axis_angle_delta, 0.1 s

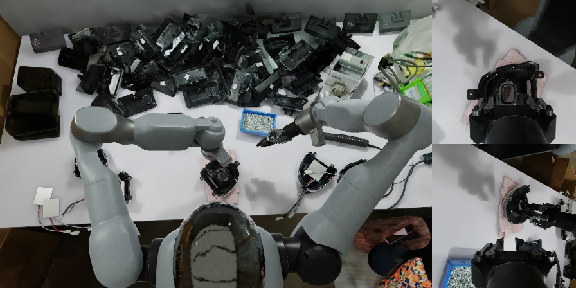R 392 -180 150, -10 67 -74, -11 73 67, 23. L 311 -28 56, -22 -15 -96, -58 82 0, 45. Camera 0 0 1283, 34 -1 -94, -4 -100 -1

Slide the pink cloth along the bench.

right position: 0.0 0.0 0.0; rotation: -0.78 0.07 0.63 0.1; gripper: 2.4
left position: 0.0 0.0 0.0; rotation: 0.94 0.22 -0.26 0.2; gripper: 6.5
